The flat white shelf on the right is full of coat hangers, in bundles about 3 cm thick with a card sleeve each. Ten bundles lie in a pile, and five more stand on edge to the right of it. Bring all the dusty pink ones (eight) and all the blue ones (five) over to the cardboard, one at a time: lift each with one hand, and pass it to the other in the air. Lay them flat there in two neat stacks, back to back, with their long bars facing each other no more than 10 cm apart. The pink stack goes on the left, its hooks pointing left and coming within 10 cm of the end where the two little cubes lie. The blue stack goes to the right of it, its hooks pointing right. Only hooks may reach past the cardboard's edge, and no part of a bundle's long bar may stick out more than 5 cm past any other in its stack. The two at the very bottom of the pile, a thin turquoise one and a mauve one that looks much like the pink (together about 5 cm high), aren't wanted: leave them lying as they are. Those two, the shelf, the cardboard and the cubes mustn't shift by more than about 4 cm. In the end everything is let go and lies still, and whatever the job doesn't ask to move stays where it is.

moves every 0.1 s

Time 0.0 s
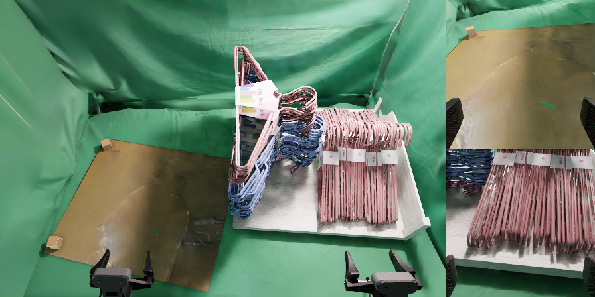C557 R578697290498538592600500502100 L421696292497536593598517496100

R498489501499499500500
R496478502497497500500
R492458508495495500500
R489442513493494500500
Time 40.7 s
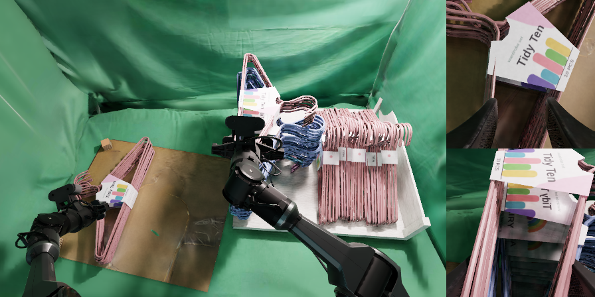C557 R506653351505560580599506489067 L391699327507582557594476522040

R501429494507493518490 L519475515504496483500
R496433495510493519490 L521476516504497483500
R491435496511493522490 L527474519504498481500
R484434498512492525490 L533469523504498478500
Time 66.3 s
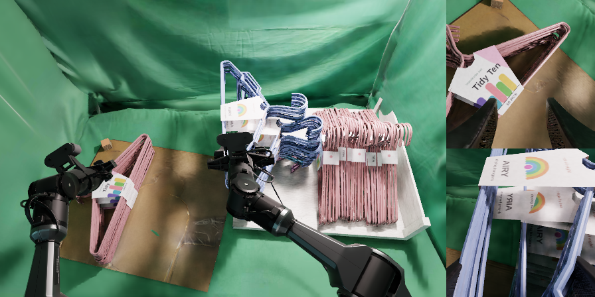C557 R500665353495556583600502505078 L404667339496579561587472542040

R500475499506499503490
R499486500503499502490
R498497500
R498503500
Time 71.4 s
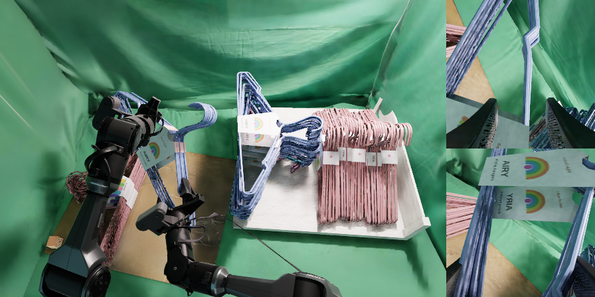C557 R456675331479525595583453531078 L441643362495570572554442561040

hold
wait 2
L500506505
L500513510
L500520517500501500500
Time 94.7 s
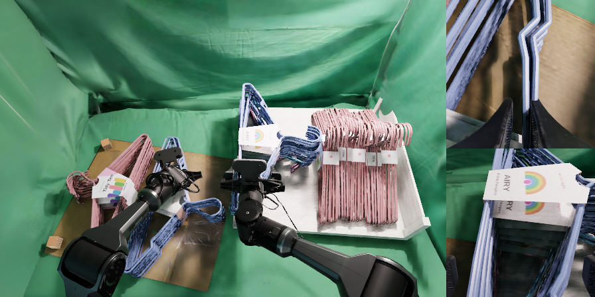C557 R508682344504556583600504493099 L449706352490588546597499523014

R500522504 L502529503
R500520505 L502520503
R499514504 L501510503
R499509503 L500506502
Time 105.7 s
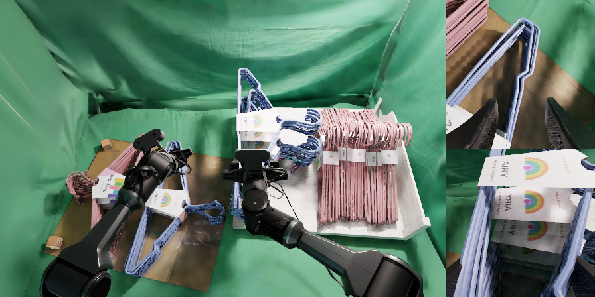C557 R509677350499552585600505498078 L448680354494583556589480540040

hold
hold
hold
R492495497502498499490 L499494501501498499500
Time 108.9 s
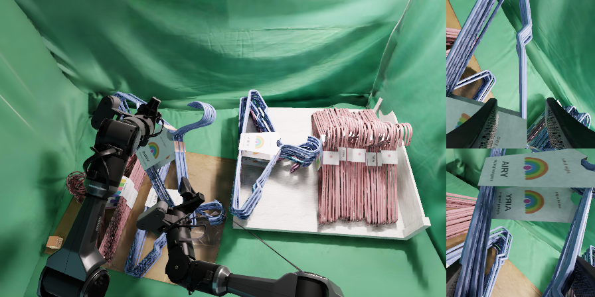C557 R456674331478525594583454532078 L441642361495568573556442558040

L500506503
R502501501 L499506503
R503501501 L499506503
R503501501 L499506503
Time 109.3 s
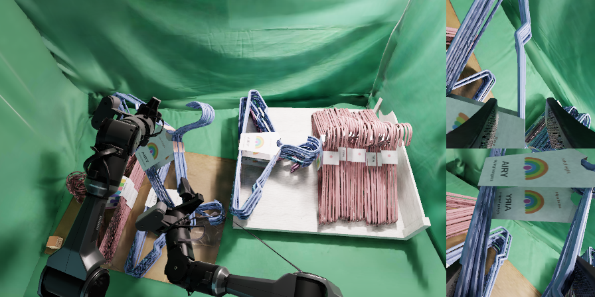C557 R456674331478525594582452532078 L441642361495569573556442559040

R502501501 L500505502
L500503501
hold
hold
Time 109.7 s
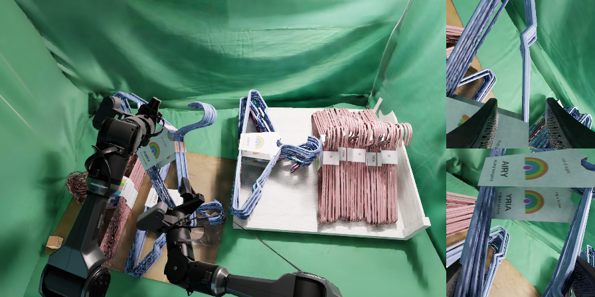C557 R456675331479525595583453530078 L441643362495569572555442560040

hold
hold
L500507505
L500514510500500499500
L500521517
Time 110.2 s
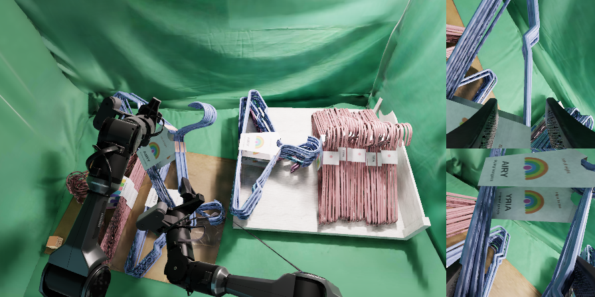C557 R456675331479525595583453530078 L441644363495570572555442560040

L502527522
L502526521500501499500
L503522519
L503515514
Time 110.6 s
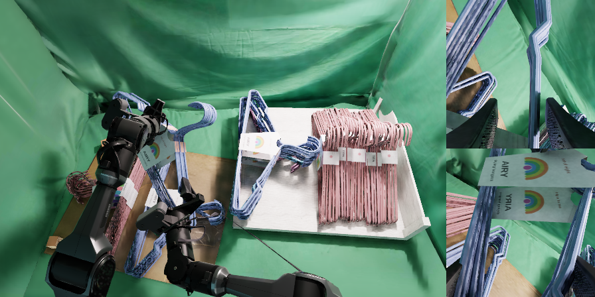C557 R456675331479525595583453530078 L440653369495571571554442562040

L502510510
L502506506
L502504504
L502503502
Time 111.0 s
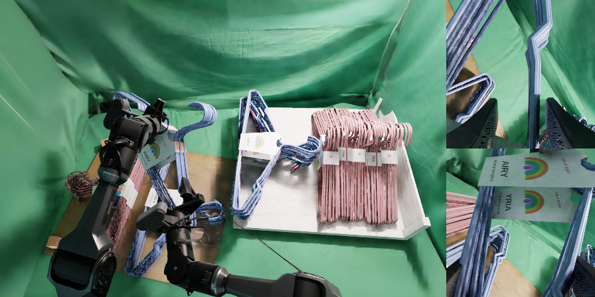C557 R456675331479525595583453530078 L440654371495570571553442561040

L502503502
L502503502501501500461
L502503502501501500461
L501502501501501500476
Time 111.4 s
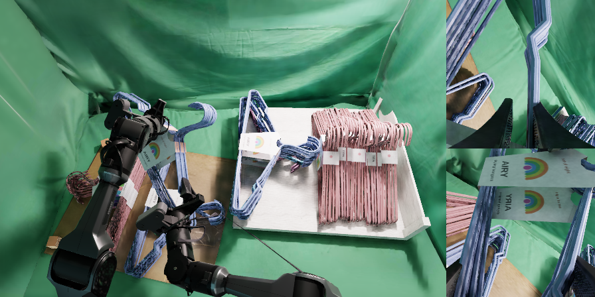C557 R456675331480525595583453530078 L441655371496570571554441561014

L501501500500500500487
L500500500500500500487
R500498499 L500499500500500500487
R500498499
hold
R500498500500500500523
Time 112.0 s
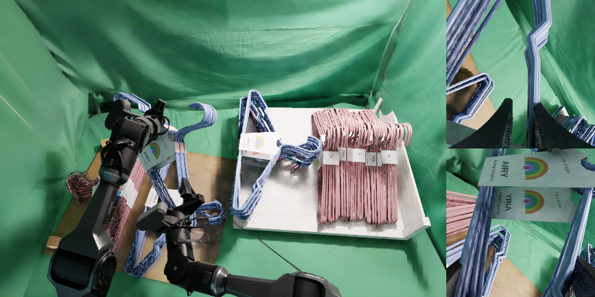C557 R456675331480525595583453530078 L441655371496570571553441561014

R500498500500500500523
R500499500500500500519
R501514500497500498500 L500493499
R500526501495500496500 L499488498503500500490
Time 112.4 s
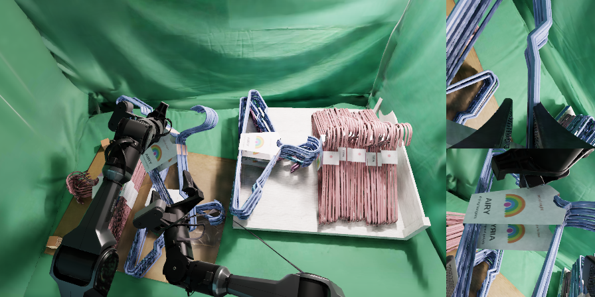C557 R456667331478519596584455528099 L441659372495572569554444563014

R499526501495500496500 L499487499503500500490
R498522500496500497500 L499488499503500499490
R500519491497499497500 L499488499503500499490
R503514483497499498500 L499489499503500500490
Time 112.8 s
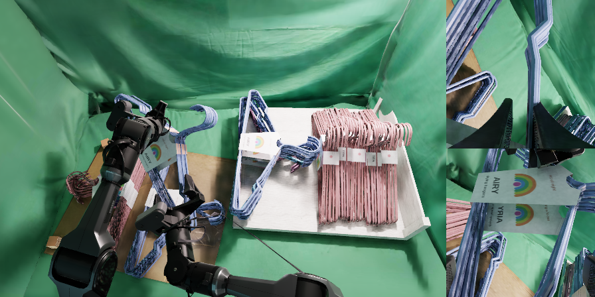C557 R457673330479523595583452530099 L441657371496571570553442562014

R506506472 L500492500
R509496464 L500494500
R513474472499502506500 L501500499500502502490
R517460482498503509500 L503504497499504504490
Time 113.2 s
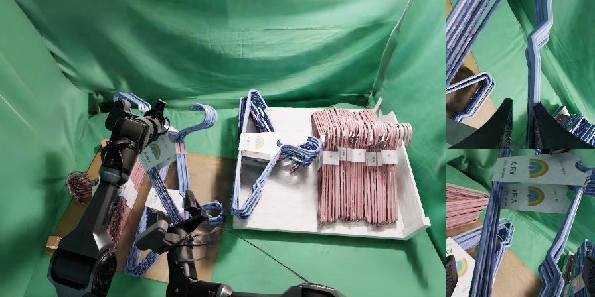C557 R458673320478526594582453532099 L441656371496571571554442561014

R515462492498503509500 L503505497498505504490
R524467504496505510500 L505509494497507507490
R530472512493508510500 L507513492496510509490
R532475516492508510500 L508515490495510509490
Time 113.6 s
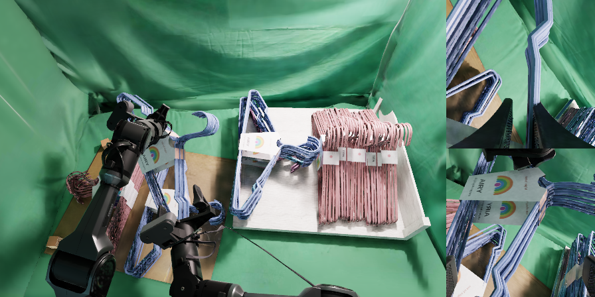C557 R464664320480529594588463530099 L442658369496572569562447559014

R537478519492509510500 L507516491495510510490
R539480519493509510500 L507516491495510510490
R541481520493508510500 L506516491495511510490
R529487514495506507500 L504512494496508508490
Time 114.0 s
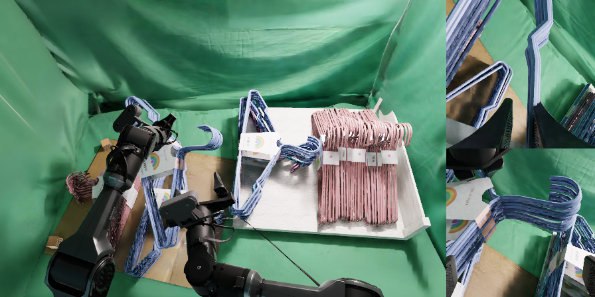C557 R476659325487535593594474523099 L444662366497576565572456554014

R529489512496505508500 L503512494496508508490
R532490512497504508500 L504514493496508508490
R538488513497504510500 L505518490495510510490
R528489511498503508500 L503514493496508508490
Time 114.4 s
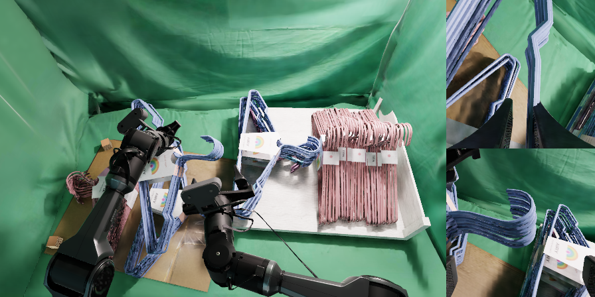C557 R487657329491537592597481517099 L445666363497578562578463550014

R528494511498504508500 L503513493496508508490
R531499512497505509500 L503513493496509509490
R537503514496505510500 L505516491495511510490
R537510517494507511500 L505518490495512511490
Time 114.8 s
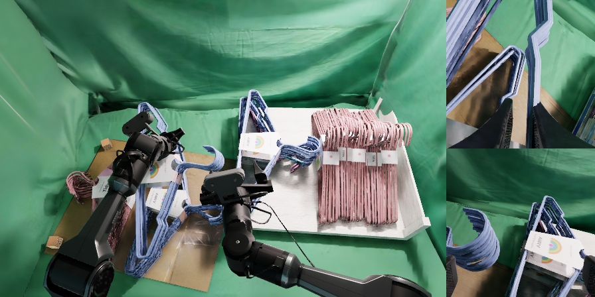C557 R498658333494540591599489511099 L446669361497581559585471544014

R532517519493508510500 L505519490495512511490
R527522519493508510500 L505518490495512511490
R519529519493507509500 L506521491495512511490
R512533518493506508500 L507524492495512511490
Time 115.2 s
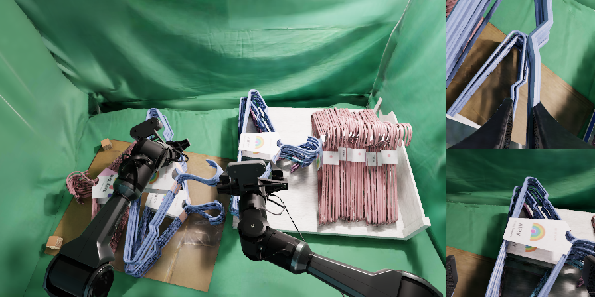C557 R507666339499547588600499502099 L448674357496584555592481535014

R507534517493505506500 L506526492495511511490
R503527513494503504500 L504520495496509509490
R499525510496502502500 L502521496496507508490
R497522508497501502500 L501523497496506507490
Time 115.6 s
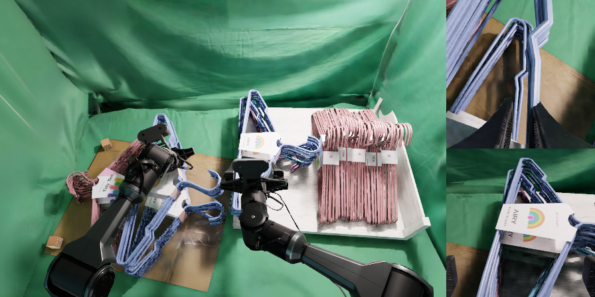C557 R508675342500552585600503498099 L449679355495585552595488529014

R497521508497501501500 L501525497496506506490
R497518507 L501525497496506506490
R497514507 L501522498496505506490
R497511505499500501500 L501519498496505505490
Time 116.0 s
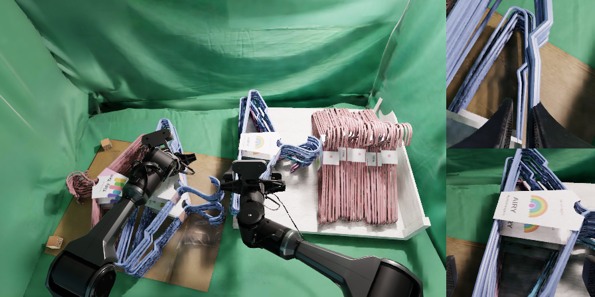C557 R508680344501554584600503496099 L449683354494586551596491527014

R497509505 L501518498496504505490
R498509505 L500518498497504505490
R498509505 L500518498497504505490
R498509505500500500500 L500518498497504505490
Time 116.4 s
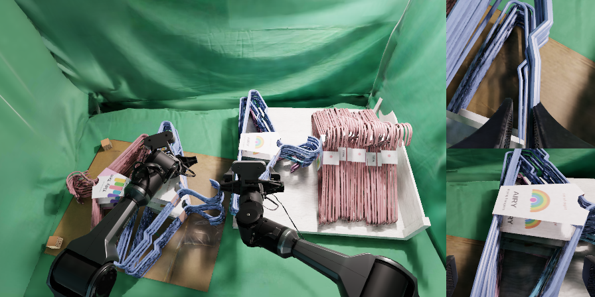C557 R508684344502555583600504496099 L449686354494587549597493525014

R498506505 L500515498497503504490
R498503504 L500512499497503504490
R499500503 L500510499497503504490
R498498503 L500510499498503504490
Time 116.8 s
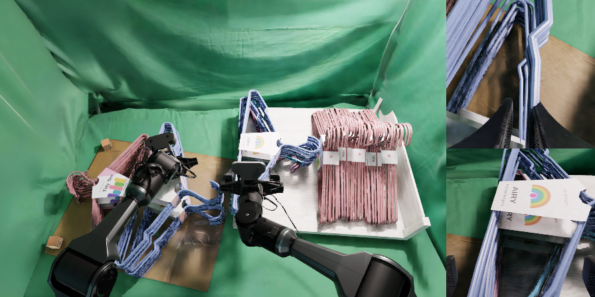C557 R508685345502556583600503495099 L449687353493587549597494524014

R498498503 L500509499498502503490
R498498502 L499509499498502503490
R499498502 L499508499498502503490
R499498501 L499506499498502502490
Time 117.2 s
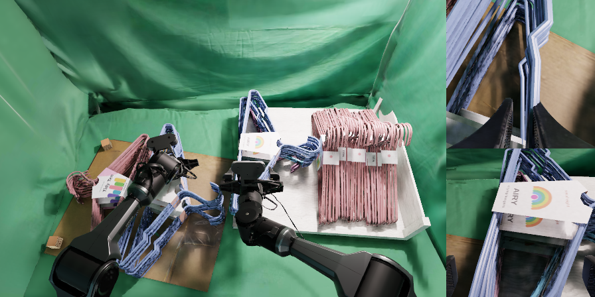C557 R507685345502555583600503496099 L449689353492588548597496523014

L500503499
hold
hold
hold
L498512501
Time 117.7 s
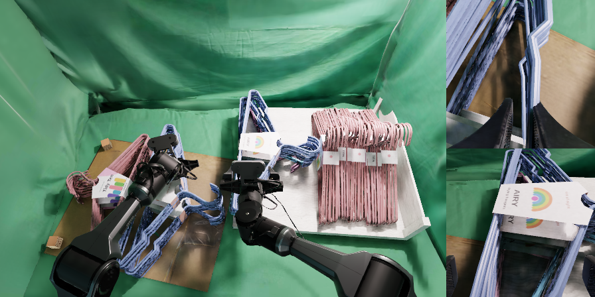C557 R507685345502555583600503496099 L449690353492588547598497521014

L496525502
R499511499499503500500 L495533502
R497522498499506500500 L495536503
R499529499499508500500 L495528503
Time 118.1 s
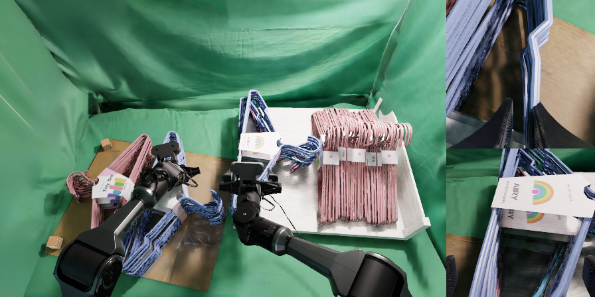C557 R507689346504556583600504492099 L449700353492588546598498520014

R501530500500509500500 L496519503
R502522501501507500500 L497509503
R502515502501504500500 L497503502
R502507501 L497502502
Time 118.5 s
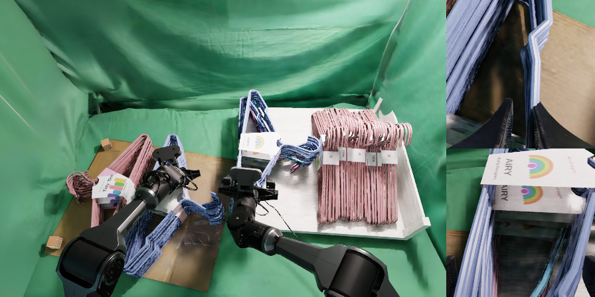C557 R506696346508556582599505487099 L449703353492588547598498520014

R502502500 L498502502
R503503499 L498502502501498499527
R503503499 L498502502501498499527
R503503499 L498502501501498499520
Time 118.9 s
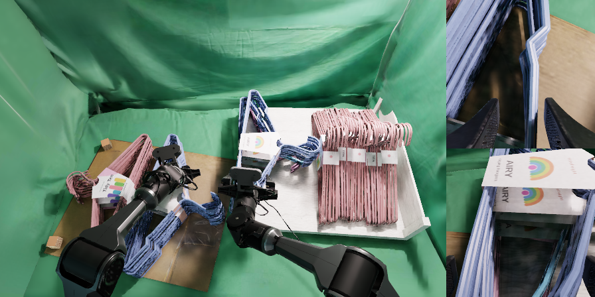C557 R506696346508556583599506487099 L449703354492587548598498519037

R503503499 L498503498
R503503499 L498504497
R503503499 L499504497
R502503499 L500503498
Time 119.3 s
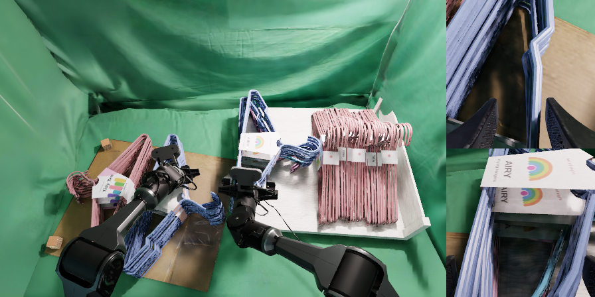C557 R507696346509556583599505486099 L448703354492587549598497521040

R502503499500501499460 L500502498
R501503499500501499460 L500502498
R501503499499500499460 L500502498
R500502499499500499460 L500502498
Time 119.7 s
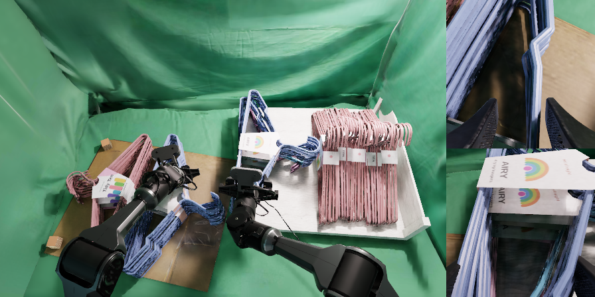C557 R507696346510555583599505485080 L448703354492587549598497521040

R500502499499500499460 L500502498
R500502499499500499460 L500502498
R500502499 L500496496
R500502499 L501490494498500500500
R500502499 L501486493
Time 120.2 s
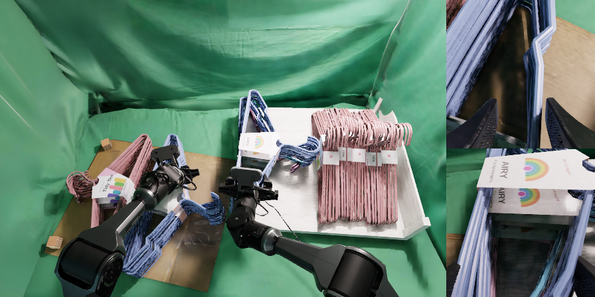C557 R507696346510555583599505485080 L448703353492587548598497522040

R500502499 L502483494
L503482497
L504482499
L504482501
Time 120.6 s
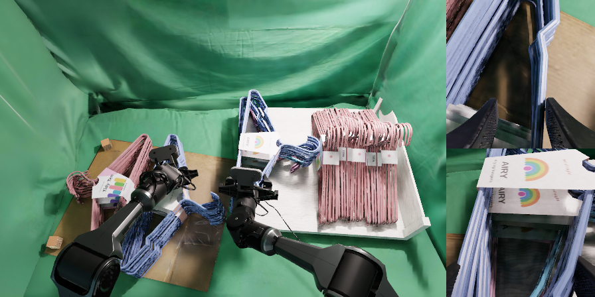C557 R507696346510555583599505485080 L447700351491589546597498523040

L504482501
L504482501
L504484501
L504487502
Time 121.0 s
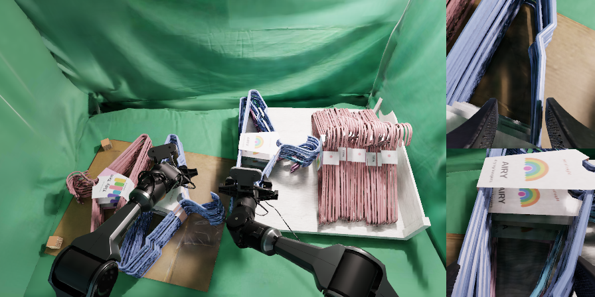C557 R507696346510555583599504485080 L447697350491588546597498523040

L504489503
L504491503
L504491503
L504491503
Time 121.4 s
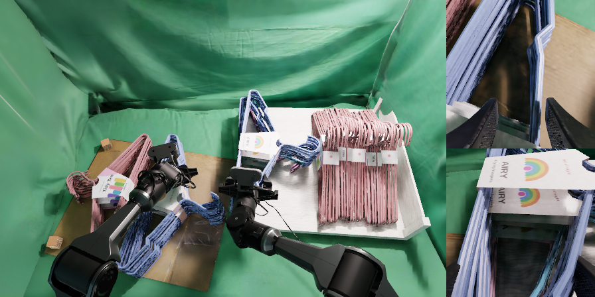C557 R507696346510555583599504485080 L448696350491588546597498522040

L503493503
L502495502
L500498501
hold
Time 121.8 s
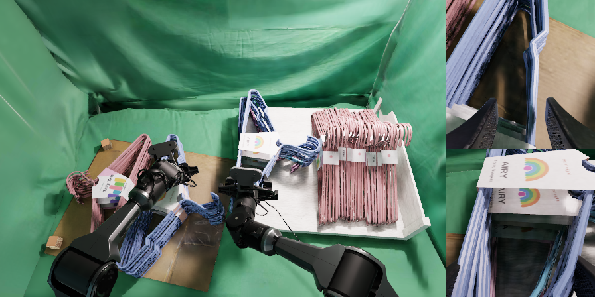C557 R507696346510555583599504485080 L448695351492588547598498522040

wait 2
R500490500501499500490
R499480501503499501490
R500466500504499500490
R500452500506500500490
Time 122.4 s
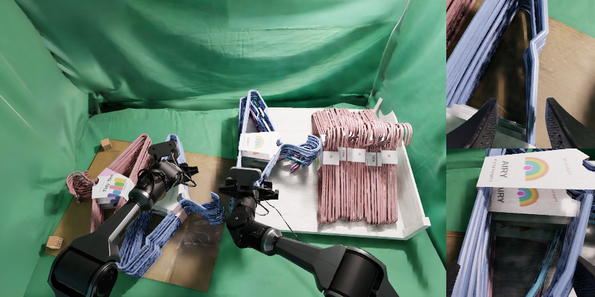C557 R508696346511556582599500486080 L448695351492588547598498521040

R500455501506500501490
R499458503507501505490
R499460505508501507490
R498461506509501507490
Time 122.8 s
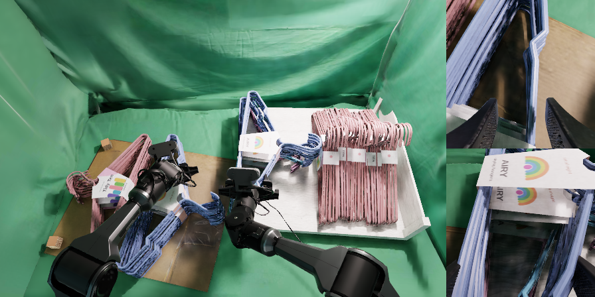C557 R508695345513557581599496487080 L448695351492588547598498521040

R498461506509501507490
R498461506509501507490
R499464506508501507490
R500471505507501505490
